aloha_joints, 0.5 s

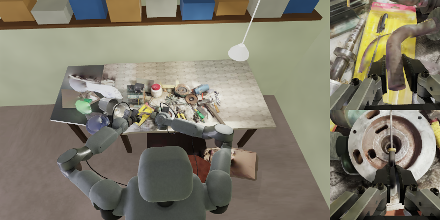R joints 9 68 -57 85 127 -8 76, 623 -39 69, 52 -11 -85, -20 -98 0, 11. L joints 2 -43 49 -84 -77 28 -9, 667 158 47, 62 -33 -71, -47 -88 0, 21. Camera -139 8 1294, 57 -3 -82, -5 -100 0
[0.041, -0.752, 0.854, -1.468, -1.340, 0.493, -0.160, 0.20, 0.163, 1.191, -1.001, 1.487, 2.215, -0.139, 1.331, 0.11]

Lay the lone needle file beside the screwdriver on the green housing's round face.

[0.041, -0.752, 0.854, -1.468, -1.340, 0.493, -0.160, 0.00, 0.165, 1.192, -1.009, 1.491, 2.211, -0.129, 1.332, 0.30]
